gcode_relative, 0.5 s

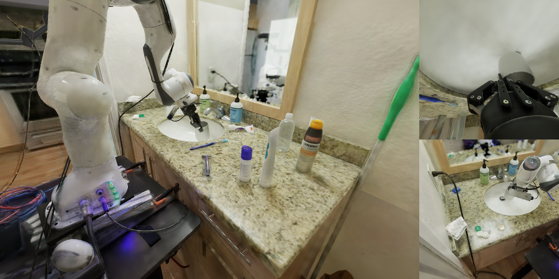R 544 86 -13, 34 -31 -89, 77 64 7, 6. Camera -101 -568 383, 66 60 -45, 68 -74 1

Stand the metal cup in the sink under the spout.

G91 G1 X6.9 Y-1.4 Z-18.3 A-0.1 B-0.1 C-0.6 S0.0
